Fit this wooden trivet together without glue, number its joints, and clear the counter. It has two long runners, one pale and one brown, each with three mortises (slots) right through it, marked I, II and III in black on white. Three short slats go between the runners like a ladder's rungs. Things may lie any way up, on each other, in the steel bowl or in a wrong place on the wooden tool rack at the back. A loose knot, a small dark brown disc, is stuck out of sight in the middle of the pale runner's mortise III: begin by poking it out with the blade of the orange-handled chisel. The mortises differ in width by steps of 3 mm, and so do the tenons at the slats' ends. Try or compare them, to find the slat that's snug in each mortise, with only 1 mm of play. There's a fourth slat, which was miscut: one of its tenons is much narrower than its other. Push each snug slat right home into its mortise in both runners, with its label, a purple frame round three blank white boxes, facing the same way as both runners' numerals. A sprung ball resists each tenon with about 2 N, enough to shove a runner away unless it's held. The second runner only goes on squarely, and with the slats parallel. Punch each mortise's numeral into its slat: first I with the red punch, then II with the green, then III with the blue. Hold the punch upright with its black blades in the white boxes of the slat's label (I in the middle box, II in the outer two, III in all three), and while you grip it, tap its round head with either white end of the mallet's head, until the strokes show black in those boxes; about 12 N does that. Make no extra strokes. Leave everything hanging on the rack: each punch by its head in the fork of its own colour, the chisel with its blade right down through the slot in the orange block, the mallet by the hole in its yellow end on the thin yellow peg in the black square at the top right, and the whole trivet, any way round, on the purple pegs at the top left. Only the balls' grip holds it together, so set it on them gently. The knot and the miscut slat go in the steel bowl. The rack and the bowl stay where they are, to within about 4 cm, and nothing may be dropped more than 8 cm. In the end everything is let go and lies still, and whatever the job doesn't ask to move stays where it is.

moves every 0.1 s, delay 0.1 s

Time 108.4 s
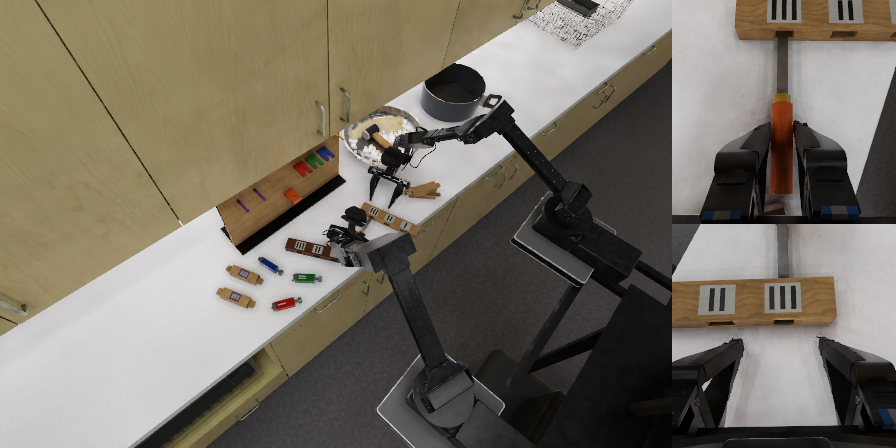C558 R538780442468572438412502548064 L521782409532573560587502451018

R495505492 L502500505
R495505490 L503500506
R495506488 L504498509
R495506489 L506498511
R496507490 L506497512500501501490
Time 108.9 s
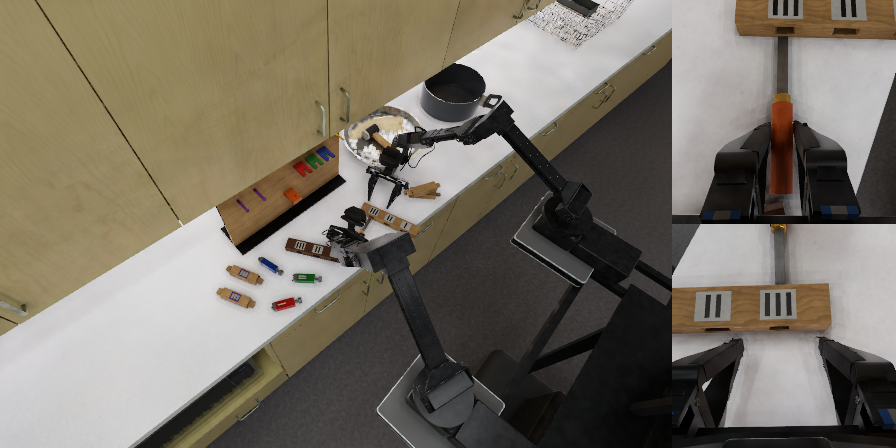C558 R537780441468572438412502548064 L521783409532574560588501452018

R498507492 L507498513
R499506493 L507498513
R499506494 L507498511
R499506494 L507499511
R499506494 L509499512
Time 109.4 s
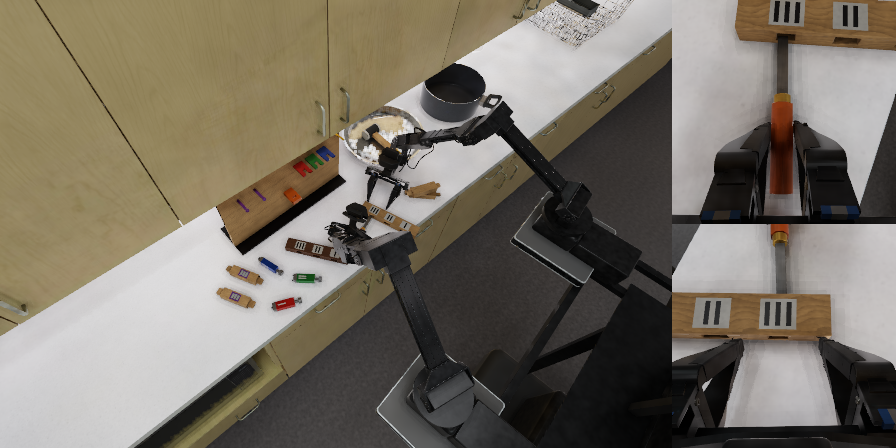C558 R536780441468572438412502548064 L522782411532574559588501452018

R499505494 L508498512
R499503495 L509499512
R499501496 L509499512
R499500498 L507499511
R499500498 L509499511
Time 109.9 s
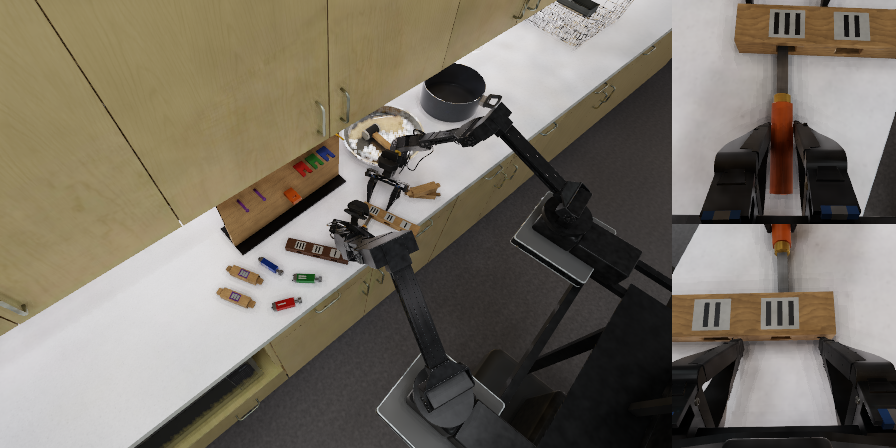C558 R536781440468572438412503548064 L523783414532574559588501452018

L511498513
R499500498 L511497515
R500500498 L513497516
R500500497 L512497516
R500500498 L510497514
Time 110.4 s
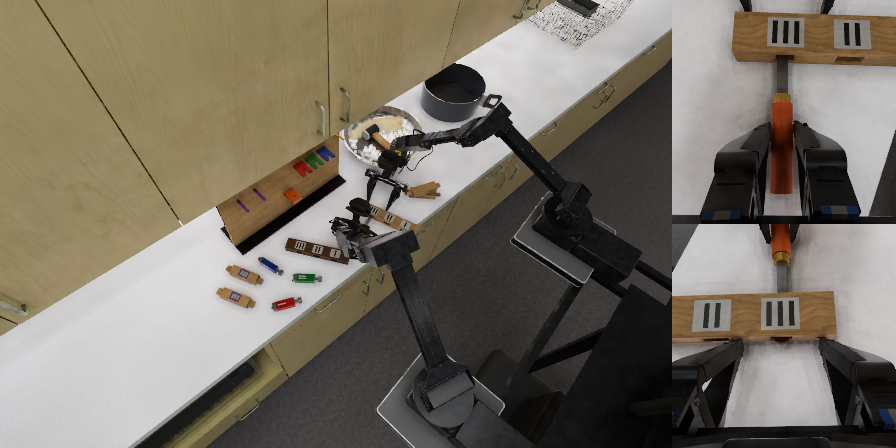C558 R536781440468572438412503548065 L525783416532574559588500452018

L508497512
R500500500 L500500500500500500490
R500500500 L500500500
hold
hold
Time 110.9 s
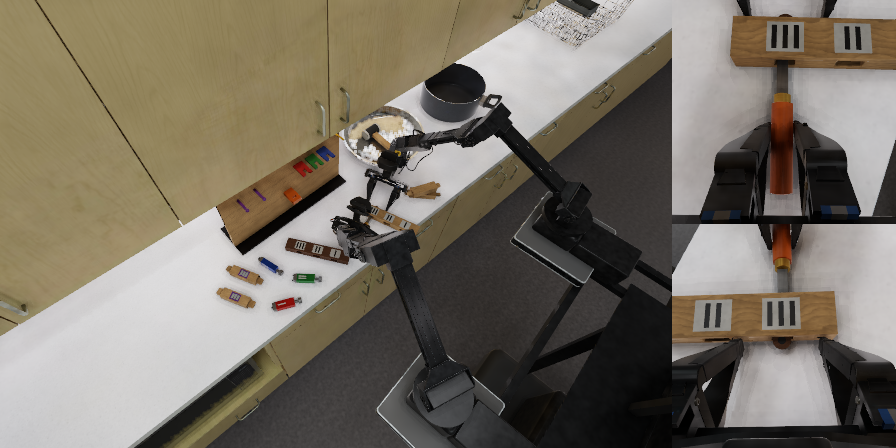C558 R536781439469572438412503548065 L525784417532575559588501452018

L500500498
L498500495
L495500490
L492500486
L490499483
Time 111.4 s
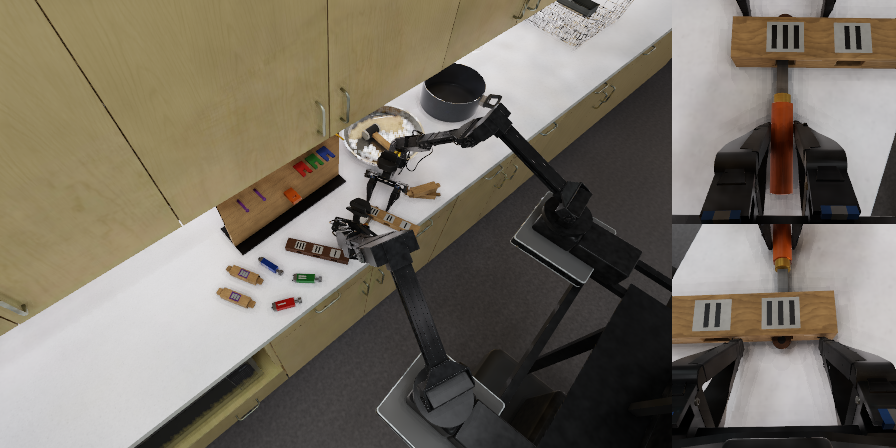C558 R536781438469571437412503547065 L525784416532574559587501452018

R501500504 L488500482
R502500506 L489500486
R502500506 L489500487
R501500504 L490500488
R501500504 L489500488
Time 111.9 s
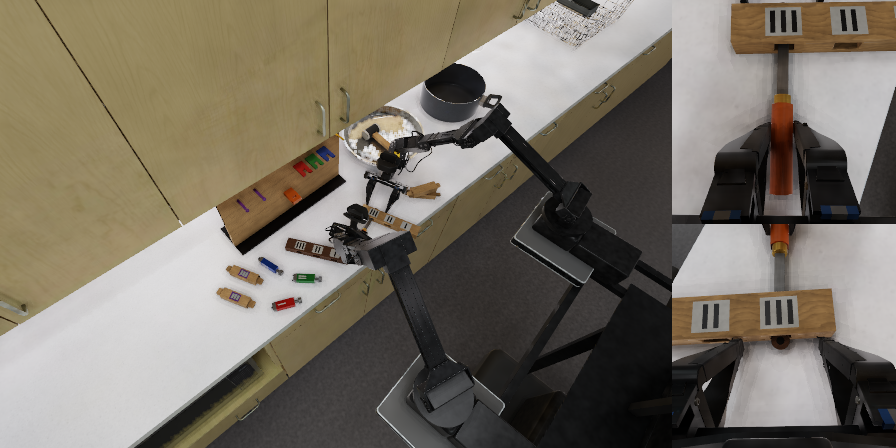C558 R535781438469571437412503546065 L523784411533574559587500451018

R501500503 L490500489
R501500503 L489500489
L490500489
L490500491
L491500493
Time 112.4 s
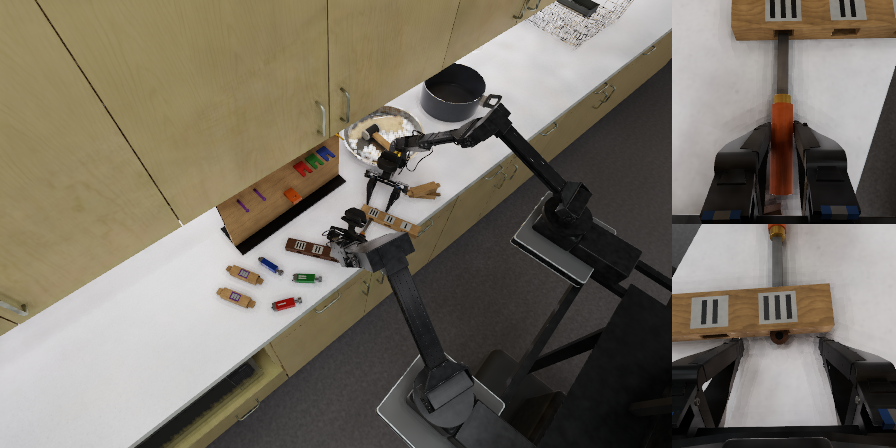C558 R536781439469571437412503547065 L521784408533574559587500451018

L492500494
L493500495
L492499496
L493500496
L493500496
L493500496
L493500496
L493500496
L495499495
L496498496498498502490
L498495496497497502490
L501495496497497503490
L503493498498498503490
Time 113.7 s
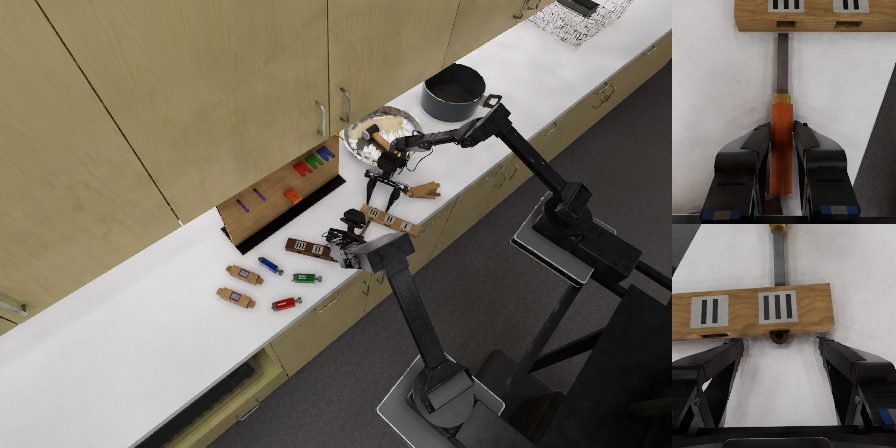C558 R536782439469572437412503547065 L520784406531575558589500454018

L504494499498499502490
L504494500
L503493502
L502494503
L502493503
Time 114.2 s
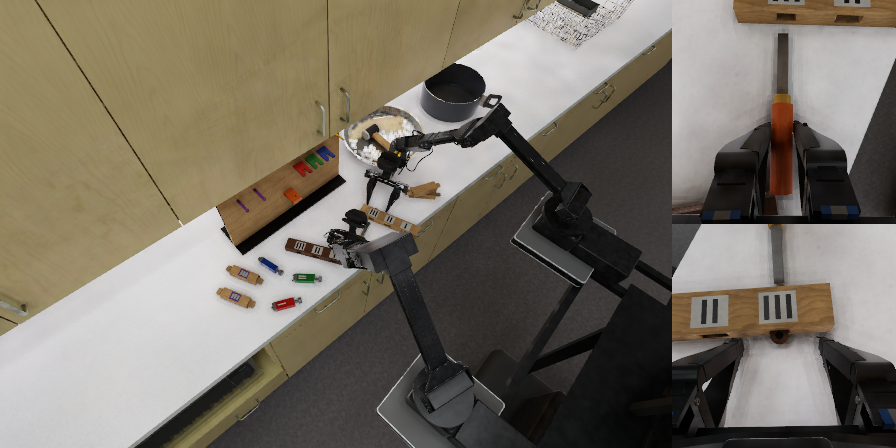C558 R536782439469572437412503547065 L520783405528577557590500456018

L502494503
L502494503
L503495503
L502495504
L501495504
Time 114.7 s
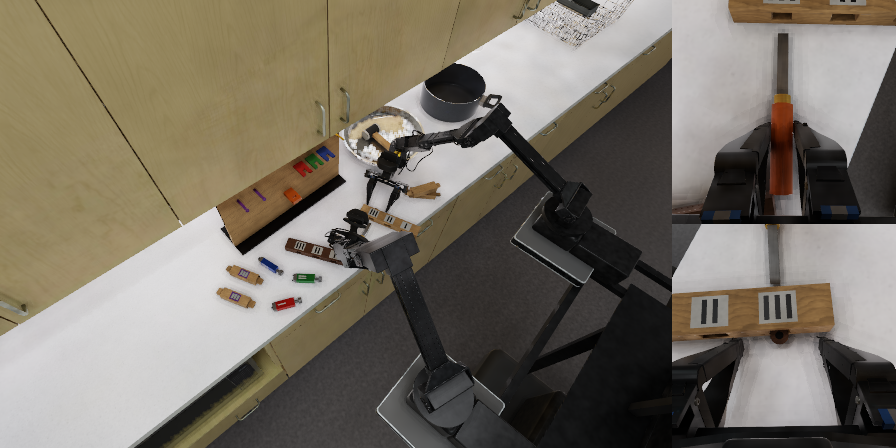C558 R536782439469572437412503547065 L521783404529578556589500455018

L498496503
L498497502
L499498501
L499499501
hold
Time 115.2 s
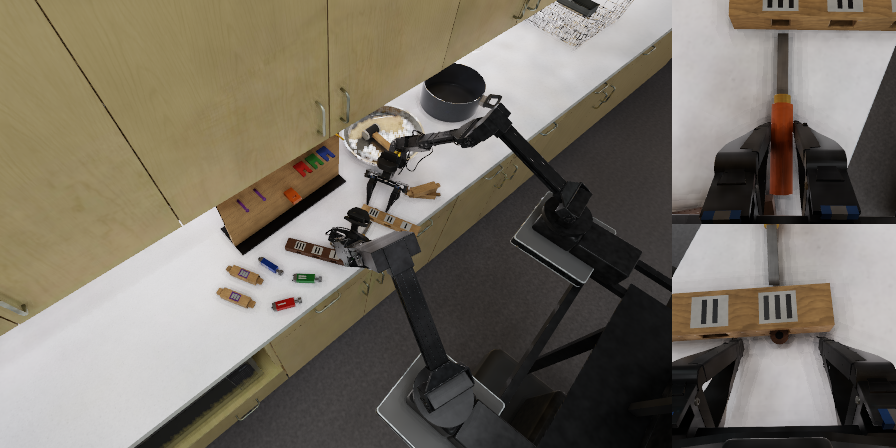C558 R536782439469572437412503547065 L522782405528577557589500455018

hold
L499499501
L500499502
L501499503
L501498504
L501498504
L502498504
L501498504
L500498504
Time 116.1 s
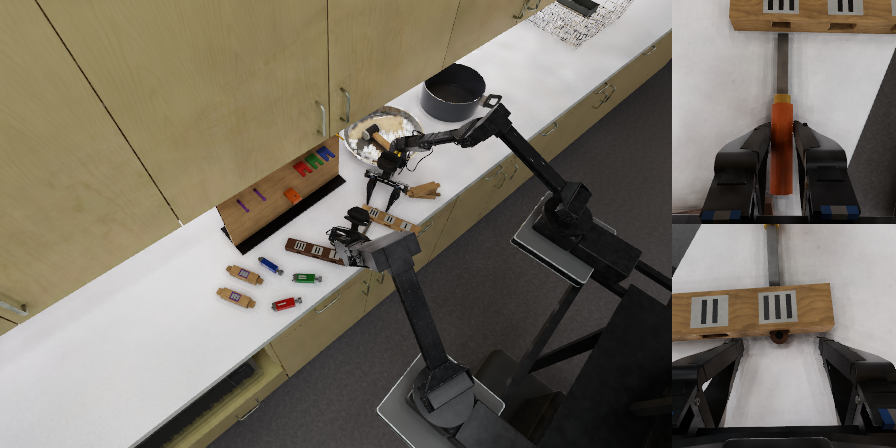C558 R536782439469572437412503547065 L522782406529577557589500455018

L500499502
L500499502
L500499502
L500499502
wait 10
R499499498500499500500 L501500502
R498499497500498500500 L501500503
R498500496500496501500 L502500504
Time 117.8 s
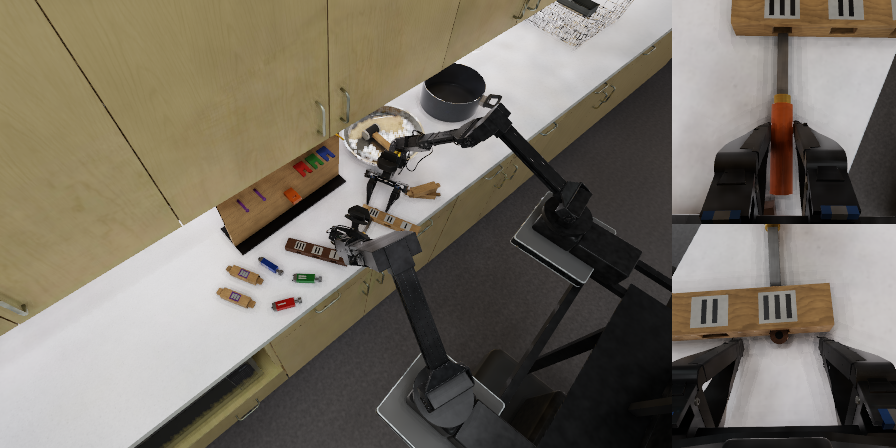C558 R536781439469572437412503547065 L522781407528577557589501455018

R498501494500496501500 L503502504
R499501494500497500500 L503503505
R499501494 L504504505
R499500495 L504505503
R499501495 L505506503
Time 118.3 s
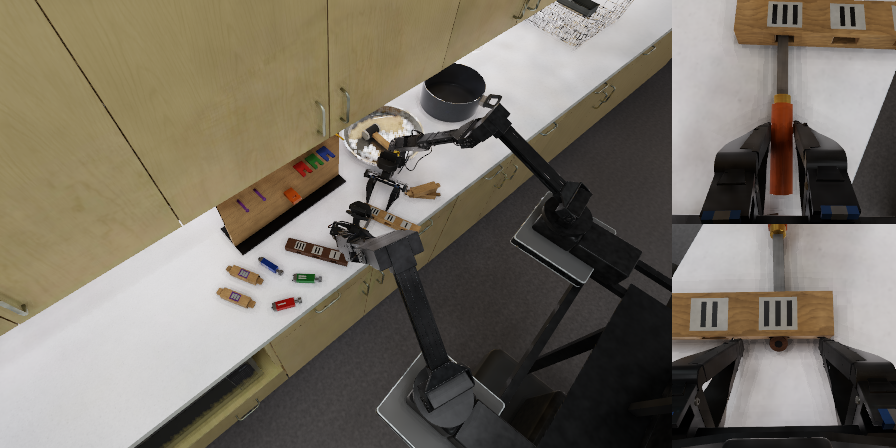C558 R536781439470572437411502545065 L523780410528577558589502455018

R499500494 L506508503
R499500495 L506509503
R499500495 L506511502
R499500497 L507511503
L506510502
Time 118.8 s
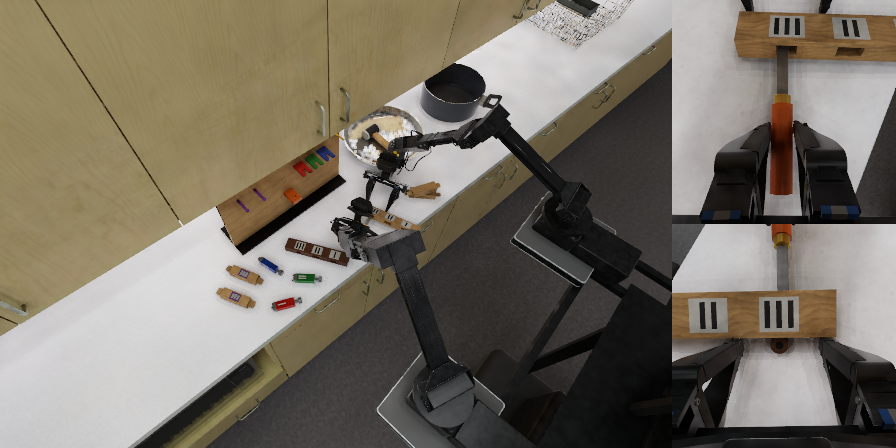C558 R535781438471572437410502544065 L524779413528577558589502455018

L506511501
L507511502
L506511502
L506511502
L506510503
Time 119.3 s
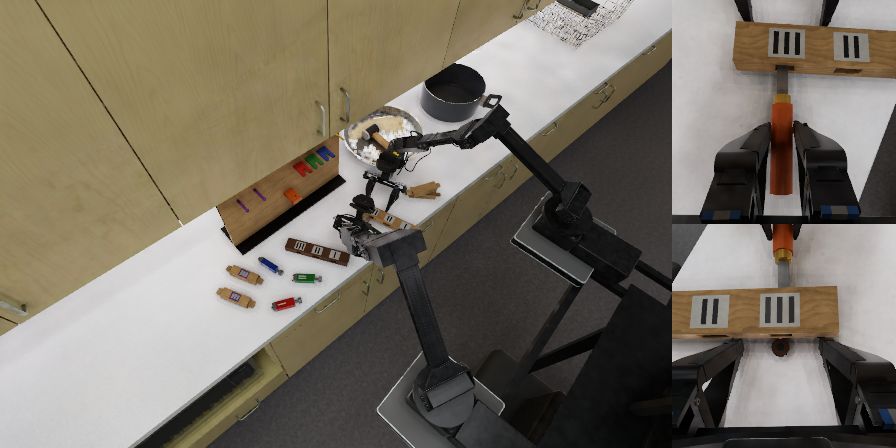C558 R535781438471572436410502544065 L525780416528576558589502455018

L506511502
L506511502
L506511503
L506511502
L506511502
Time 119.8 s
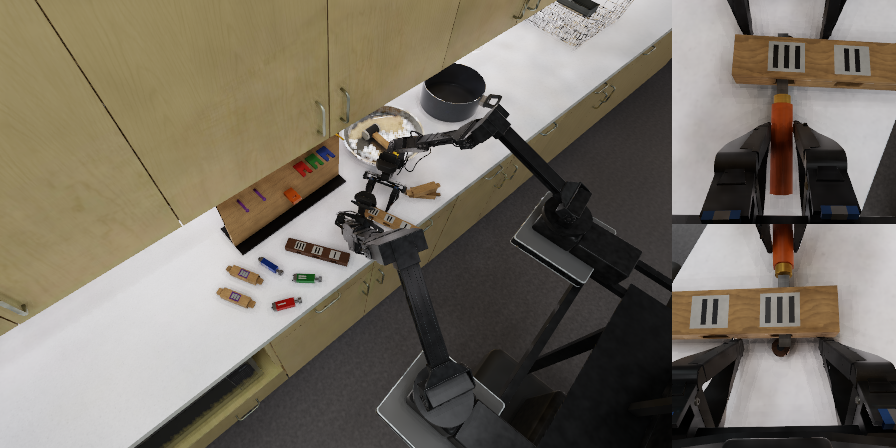C558 R535781438471572436410502544065 L527780419528577558589502455018

L505511501
L504511499
L503510498
L503511496
L502511496
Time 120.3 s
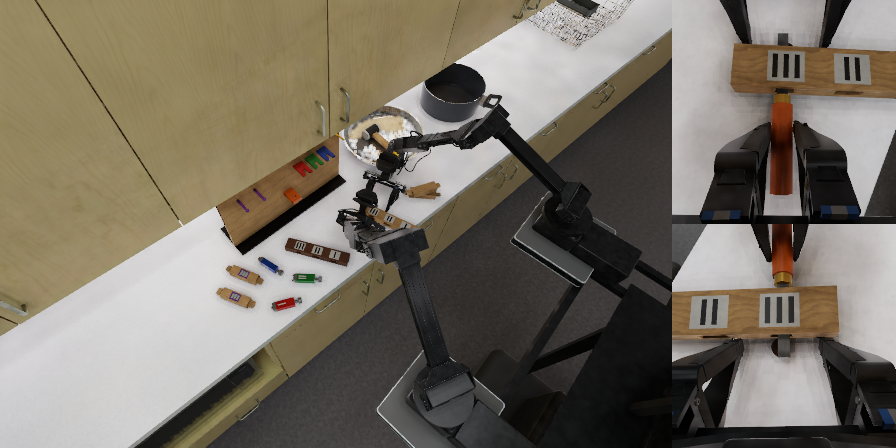C558 R535781438471572436410502544065 L527780420528577558589502455018

L502511496
L502510496
L502508496
L502505498
L501503499
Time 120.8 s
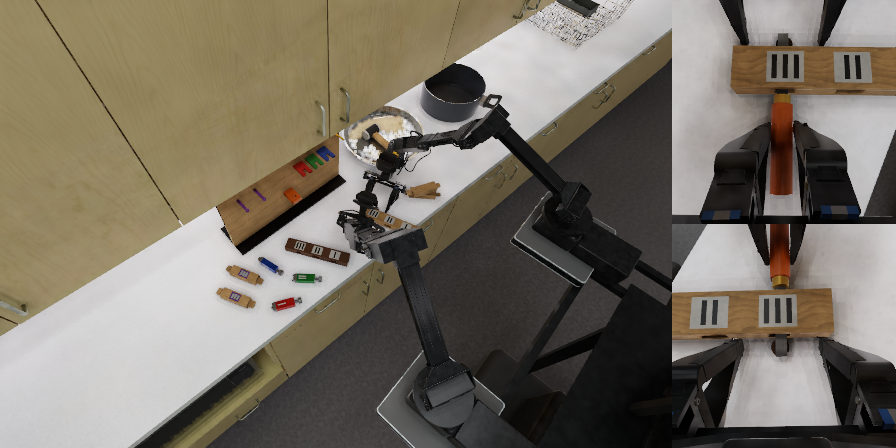C558 R535781438471572436410502544065 L528782419528577557589501455018

L501502499
hold
hold
hold
R502500501502500498485 L499500498
R503500501505499496485 L499501497
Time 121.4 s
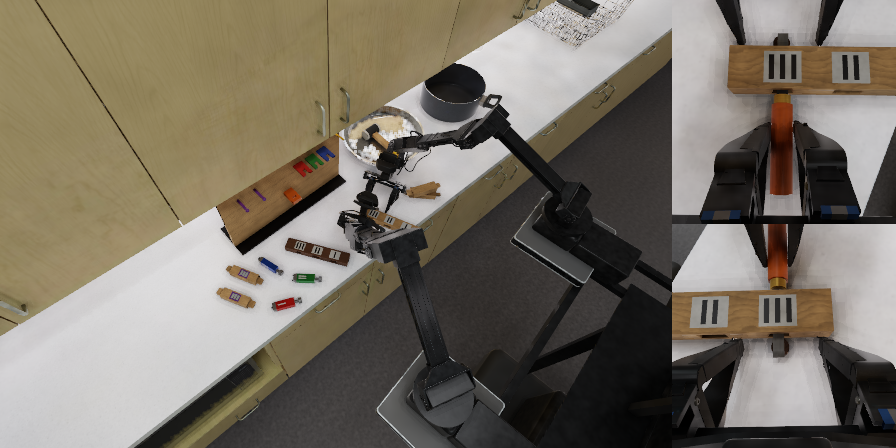C558 R535781438471572437410502544062 L528782419528577557589501455018

R505498502509499493491 L497502491
R504494500513499492500 L494501485
R504490502517499491500 L492501480
R505488504519499491500 L488499476
R503485506518499493500 L486497476
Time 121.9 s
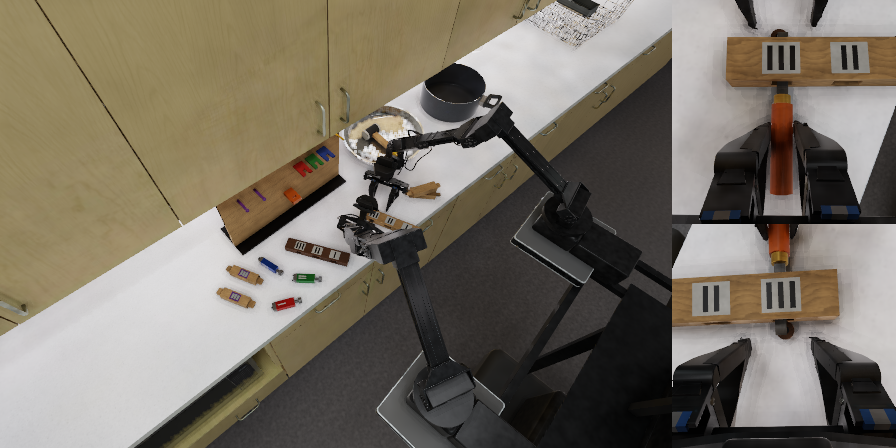C558 R538782439481584449411506544051 L528783416529577557589501454018

R502485507518499494500 L485495477
R501486505514499496500 L486493478
R500488504511498498500 L485492478
R500491502506498499500 L486484480
R500494501503499500500 L487476483501500501490
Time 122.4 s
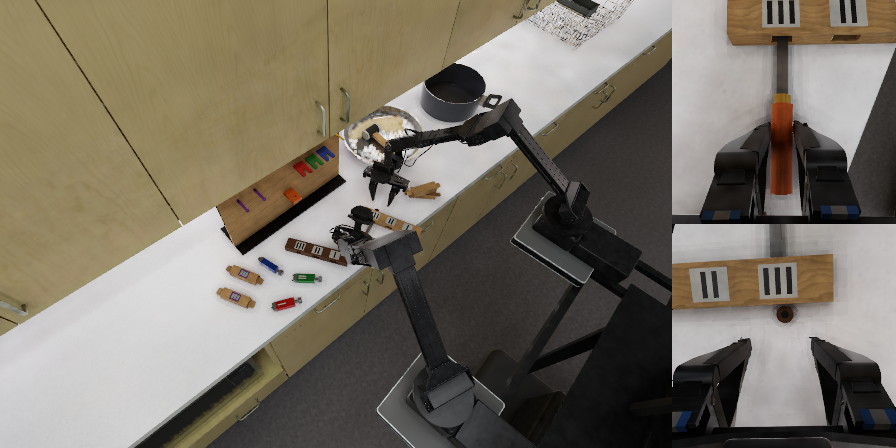C558 R539778442488594467410504544051 L524784406529578556589500454018

R500495499 L488470488502505505490
R499495499 L489469493502509508490
R499494499 L490472497503513511490
R498494499 L490475499503516514490
R499496499 L489478500502517515490
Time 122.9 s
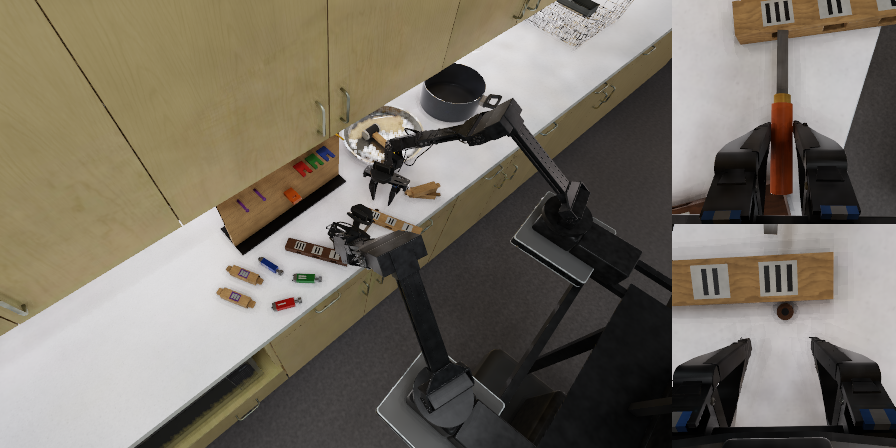C558 R539777442488594468410504544051 L520775403528579554583509444018

R500498499 L489479502502516515490
L487477504503517516490
L486474506504518517490
L485473507503518518490
L484472508503517518490
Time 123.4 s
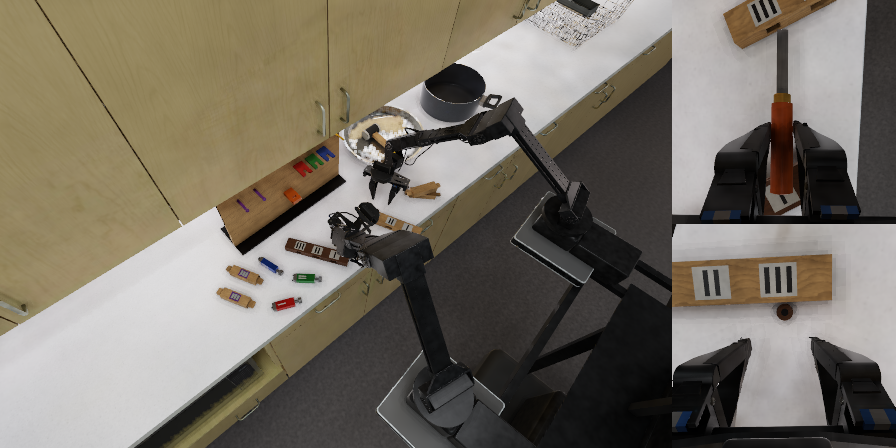C558 R539776442488594469410503544051 L516769402524584549562525426018

L484472508503517518490
L485471508503517519490
L484470509503517519490
L483469510503517519490
L482468509503517519490
